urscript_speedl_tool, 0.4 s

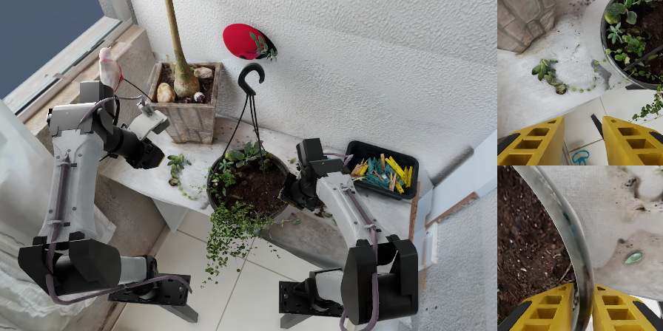R 119 751 370, -26 94 20, 87 32 -38, 12. L -231 598 421, 36 86 35, 75 -4 -66, 31. Camera 861, 1 84 54, 100 -1 0

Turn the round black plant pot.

speedl(in_tool([-0.047, 0.016, 0.003, -0.11, 0.02, 0.40]), a=5) # right
rq_move(241) # right
speedl(in_tool([-0.012, -0.011, -0.006, 0.07, -0.07, -0.12]), a=5) # left
rq_move(173) # left
